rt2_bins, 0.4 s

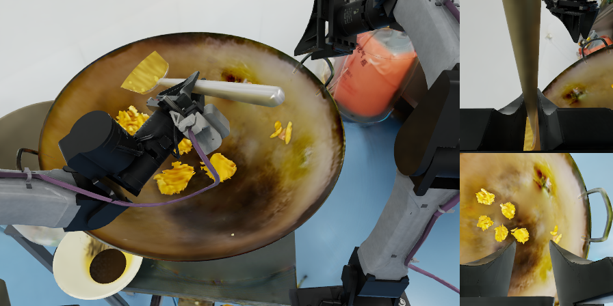R 437 -263 1040, 60 52 -61, 32 -85 -41, 50. L 284 -35 1088, 68 -65 34, -22 -62 -75, 12. Camera -142 -40 1418, 63 -8 -77, -8 -100 4

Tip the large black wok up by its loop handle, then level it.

0 154 91 126 150 114 116 107 140 137 141 74 147 144 255
